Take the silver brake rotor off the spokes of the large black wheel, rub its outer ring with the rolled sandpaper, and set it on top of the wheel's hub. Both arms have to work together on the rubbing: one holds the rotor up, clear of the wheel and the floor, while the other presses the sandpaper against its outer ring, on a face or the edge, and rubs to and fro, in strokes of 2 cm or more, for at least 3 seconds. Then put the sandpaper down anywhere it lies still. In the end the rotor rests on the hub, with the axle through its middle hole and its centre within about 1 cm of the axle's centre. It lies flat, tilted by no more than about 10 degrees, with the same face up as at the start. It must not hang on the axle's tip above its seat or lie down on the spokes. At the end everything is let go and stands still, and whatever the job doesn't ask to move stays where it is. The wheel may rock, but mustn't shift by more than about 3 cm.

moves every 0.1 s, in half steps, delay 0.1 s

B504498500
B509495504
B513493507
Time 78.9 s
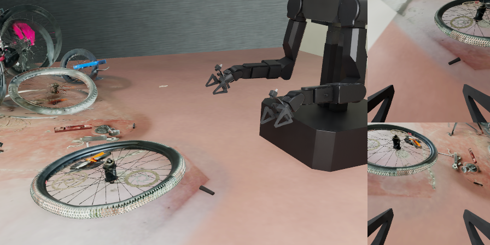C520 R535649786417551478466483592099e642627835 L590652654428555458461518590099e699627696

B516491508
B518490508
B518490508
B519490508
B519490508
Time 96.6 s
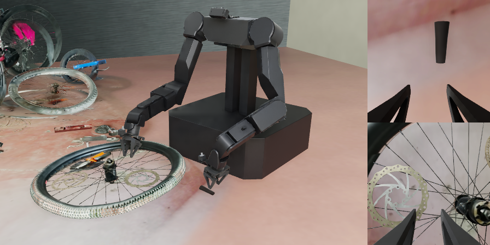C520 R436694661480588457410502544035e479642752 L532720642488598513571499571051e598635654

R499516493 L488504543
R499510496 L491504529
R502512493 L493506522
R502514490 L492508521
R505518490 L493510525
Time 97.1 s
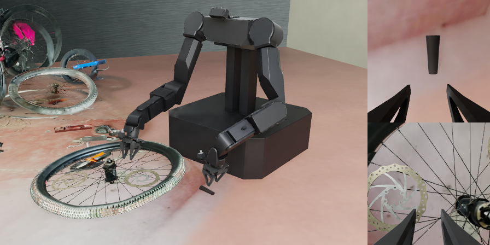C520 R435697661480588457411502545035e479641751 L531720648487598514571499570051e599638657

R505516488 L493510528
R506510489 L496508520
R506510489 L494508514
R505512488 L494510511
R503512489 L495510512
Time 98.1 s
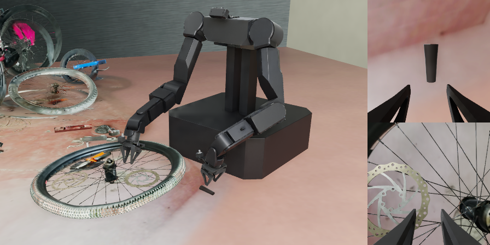C520 R436701660481588457411502545035e478640749 L529722652486598514571500571051e599639659

R502500493 L503506503
R502502496 L503504500
hold
hold
hold
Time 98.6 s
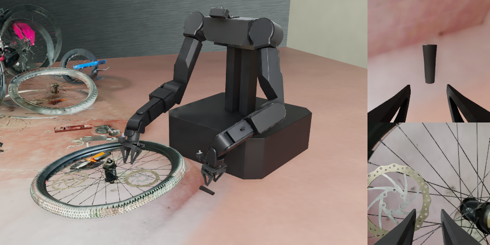C520 R436701659481588457410502544035e478640748 L530722652486598515571499571051e598639660

hold
R500506497 L499506501
R500512497 L497510503
R502524493 L494518508
R502534493 L491526511
R505542493 L491530511
R504544496 L492528510
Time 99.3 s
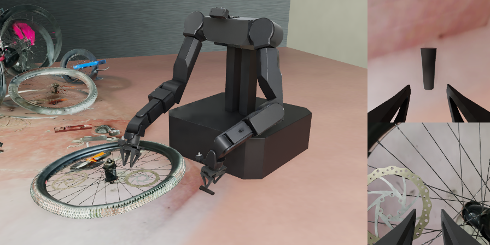C520 R435704657480588456410502544035e477638745 L529726654486598515570499571051e597640660

R504532502 L494516500
R504528504 L492512494
R503526503 L489512491
R504522502 L493510495
R504518502 L495508497
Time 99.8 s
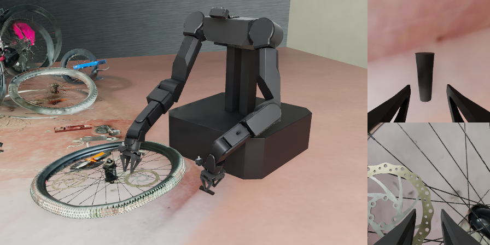C520 R436711656480588457411502545035e475635741 L529731656486598516570498571051e594640661

R503518503 L495508494
R500514503 L493506493
R501514501 L490504492
R503514500 L490504492
R504516502 L493504493
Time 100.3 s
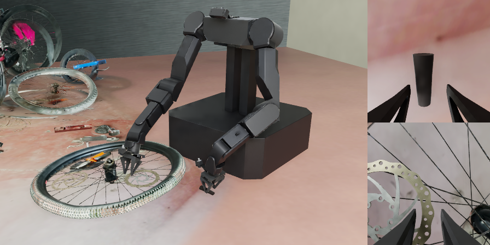C520 R436713656480588457411502545035e474633739 L529733656487598516570498571051e592640661

R503516503 L495504494
R503512503 L492502494
R501508501 L490500492
R503506500 L490498492
R501504499 L492498494
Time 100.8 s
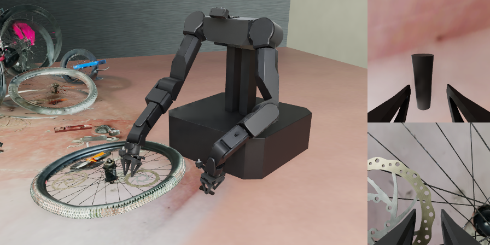C520 R436715657480588457411502545035e473632737 L529735656487598516570498571051e591640661

L492498494
L492498494
L492498494
L496500496
hold
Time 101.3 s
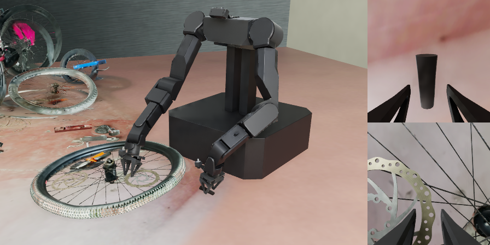C520 R436715657481588457411502545035e473631737 L528734655486598515571499571051e591640660

hold
hold
L500504500499500501490
L500506500499500501490
L503506503500500500489
L504508502500500500494
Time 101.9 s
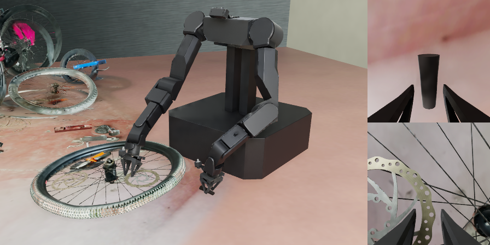C520 R436716657481588458411502545035e473631737 L528734655486598514571500571040e591640660

R500502500499500499466 L503508503501500499460
R500502500499500499466 L504506502501500499464
R499502501500502500481 L500504500500500500479
R497502503500502500484 L499502501500500500482
R500502500499500499484 L499502501500500500482
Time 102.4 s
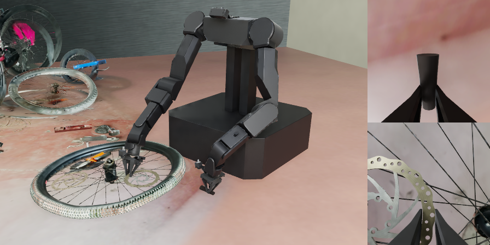C520 R436715656481588457411502545017e473631736 L528735655486598515571499571018e590640660

R500502500499500499484 L499502501500500500482
R497498503 L500494503
R497492503 L503488506
R497480500 L507470507
R499470499 L512456508
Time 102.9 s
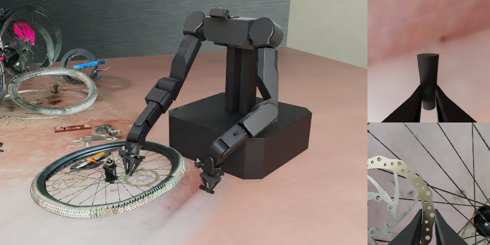C520 R437714656482589458410502544017e474632737 L528733656488598514572499570018e592640661

R498466507 L518442505500492506490
R498460510494498503490 L510428505500486506490
R502458511493494504490 L493420504501480510490
R506460513493494504490 L479418500501476513490
R508472512494496503490 L480438499501480510490
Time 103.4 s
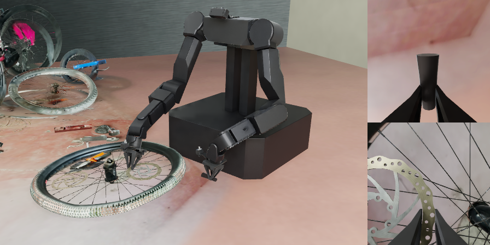C520 R439706658483589458409502541017e477638745 L531718658486598514564499577018e603643668

R513478515496494501490 L474440507502480511490
R517476519496490501490 L476434506502474509490
R513480521496490504490 L479438503501474510490
R514480522497492503490 L477436504502474511490
R522478521497490503490 L481430503504472510490
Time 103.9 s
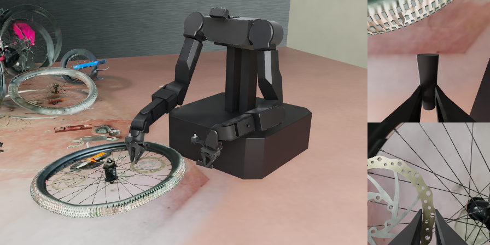C520 R443701661485588455406502535017e480643753 L525703660479597512548500588018e604648679

R520478517494490503490e501512540 L482438500501476510490
R520480522497490503490e499512541 L480436502501476510490
R518478526501488504490 L481432503502472509490
R520480519497490503490 L481438503500476508490e505504512
R527476518496488501490 L472444511501478510490e503502503
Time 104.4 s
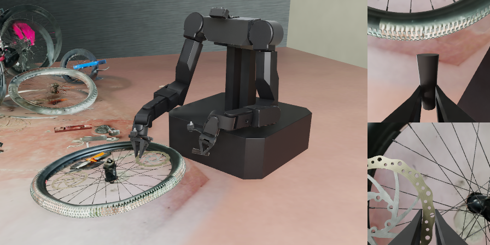C520 R447696666488588454404501527017e481645761 L519687660471595508525500597018e601652688

R530474527496486501490 L474450513497482505490
R528472531497486503490 L460464525500488506490
R525476528497488503490 L451482536500494506490
R523478517497490503490 L463496528e486502491
R519484515497492503490 L473500521e499498474
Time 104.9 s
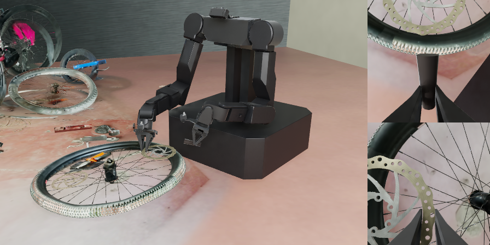C520 R454691671493587452401501517017e483647768 L510679666467594504511500599017e596653692

R516488512496494501490 L485506511
R513492515499494501490 L484504503
R513494515 L487506504
R511494512500496500490 L485506508e497498481
R511496509 L490504507e503496476
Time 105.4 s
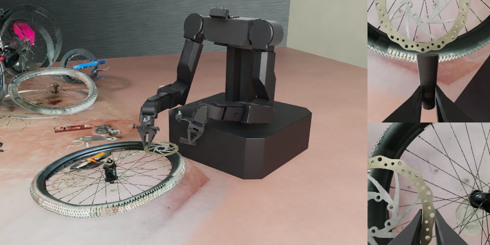C520 R456688673494587451401500513017e484647771 L505679669466594504512500599017e595652690

R509496510497496500490 L496506501
R511496512 L497508500
R511500515500496500490 L491508502
R507500510 L494506500e501498483
R504498507 L497502500e502498485
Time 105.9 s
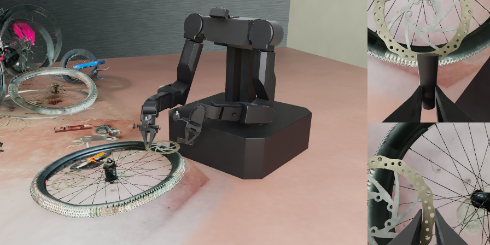C520 R458687674495587450401501511017e484647772 L503680671466594504512501599017e594652688

R504500507 L504502496
R505500506 L508504490
R505500506 L506504492
R505500506 L507504493
R504502504 L506502495
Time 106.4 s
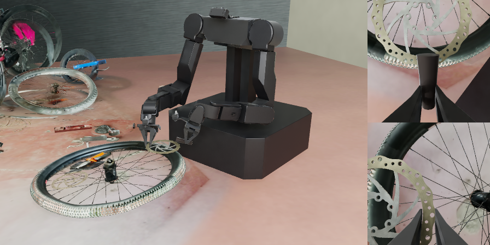C520 R458686674495587450401501510017e484647773 L502680672466594504512501599017e594651686

R503504503 L502502496
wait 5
L499506499500502500490
L495510497497506500490
L497520505
L500528521e509500495
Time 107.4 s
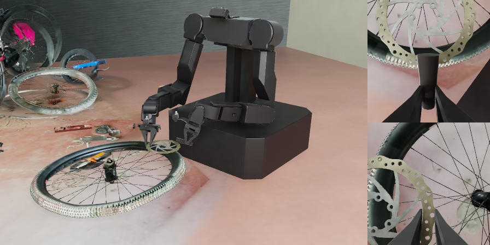C520 R458687674496587450400501510017e484647773 L502681670466594503514502599017e594651685

L503530527e510502499
L506530524
L507524507
L508522500
L505518482
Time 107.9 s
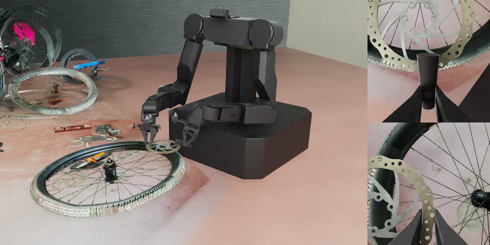C520 R458687674496587450400501510017e484647773 L501684672465594503515503599017e594651683

L506516468
L498512459501500501490e502488458
L494510452e500486455
L499514460
L495514486501500501490
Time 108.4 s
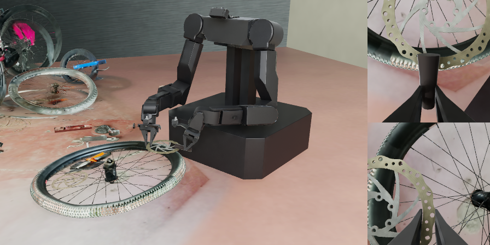C520 R458687674496587450400501510017e484647773 L501686664465594503515502599017e595648677

L498514507
L505514514
L511514530501500501490
L512512543
L513514556e520510522
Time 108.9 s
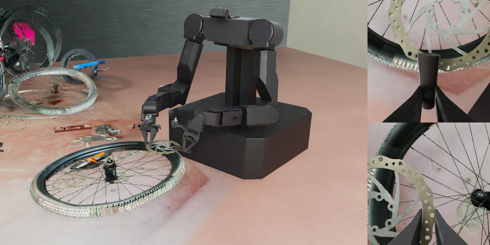C520 R458687675496587451400501510017e484647773 L501687664462593503514502599017e595648676

L505512560501504501490e513510521
L500508548500506503490
L504510534
L501508516
L501508507503502503490
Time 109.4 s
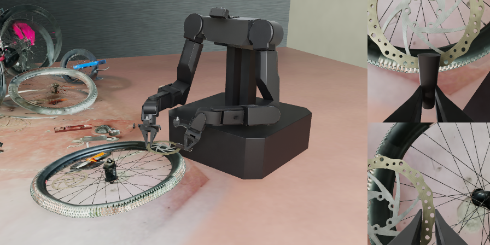C520 R458687675496587451400501510017e484647774 L502688671462592503514502599016e598649679

L501508489
L502508472
L501512459500498500490
L494508449
L496510463
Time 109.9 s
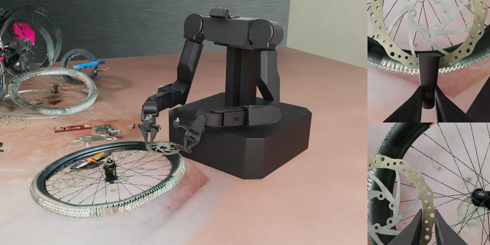C520 R458687675496587451400501510017e484647774 L501689668459591505516501599016e598648677

L496510474
L503512495501498501490
L507512505
L514512522
L515512538500500500490
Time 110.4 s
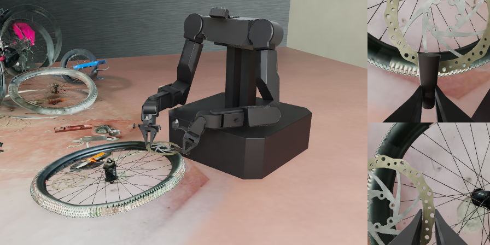C520 R458687675496587451400501510017e484647774 L500689664458591505515502599016e597647675

L513512550
L506510554501502501490
L497506551
L493504546503502506490
L495504521
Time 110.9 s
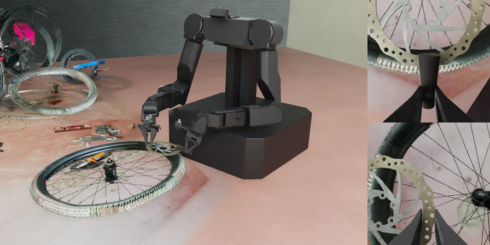C520 R458687675496587451400501510017e484647774 L502691671457590504514502599016e600649679

L501506507
L498506486
L499508472501502501490
L497510457
L496510450
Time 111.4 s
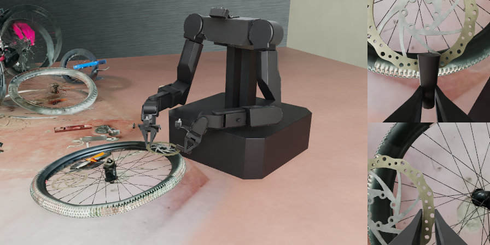C520 R458687675496587451400501510016e484647774 L501691670455589506516501599016e600649679

L494510463500496500490
L496510474
L503512495501498501490
L508512503
L514512522
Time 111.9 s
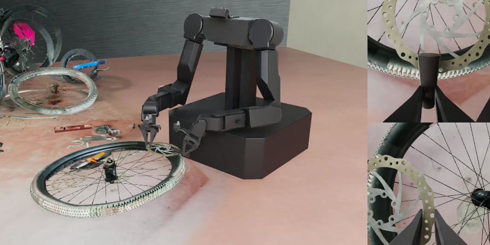C520 R458687675496587451400501510016e484647774 L499691664453588506516502599016e599647675

L514510536501500501490
L512510549
L506508551
L499506547500502503490
L492504545
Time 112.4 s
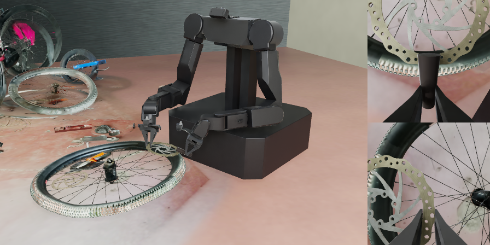C520 R458687675496587451400501510016e484647774 L502693669453588505514502599016e602649679

L496504522501502504490
L497504508
L501508489
L500510473
L499512460500500500490
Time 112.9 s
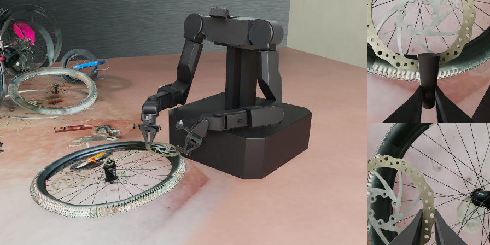C520 R458687675496587451400501510016e484647774 L501693672450587507516502599016e602649680

L496508450
L497508460500496500490
L494510476
L502502490
L509492492
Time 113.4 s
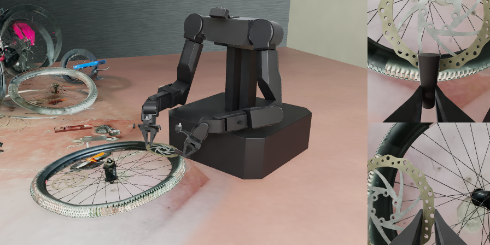C520 R458687675496587451400501510016e484647774 L500694664450586506516502599016e601647675

L519480491
L526470493
L527472494
L528482502
L520492504
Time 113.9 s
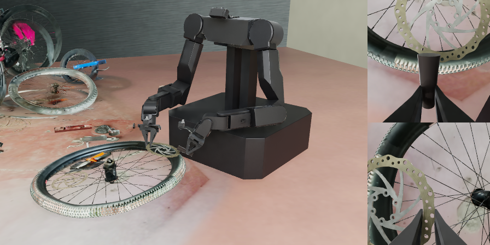C520 R458687675496587451400501510016e484647774 L504688662450586506515502599016e604646674

L510498502
L504502504
L504502504
L504504504
L504502504
L504504504
hold
